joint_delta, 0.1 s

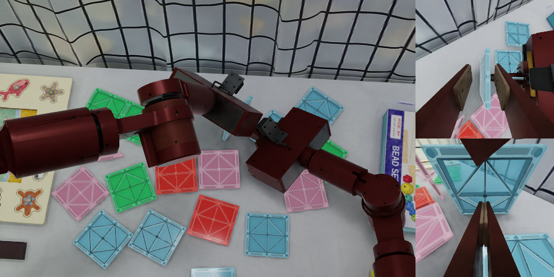R joints 143 -94 -89 -41 66 50 -87, 577 -77 23, 54 74 -40, 81 -59 0, 0. L joints -25 114 -148 48 77 41 -42, 589 -59 82, 39 -37 -84, -56 -82 10, 27. Camera 149 -34 917, 41 2 -91, 6 -100 0

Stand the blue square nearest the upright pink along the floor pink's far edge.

L521508504466485501531490
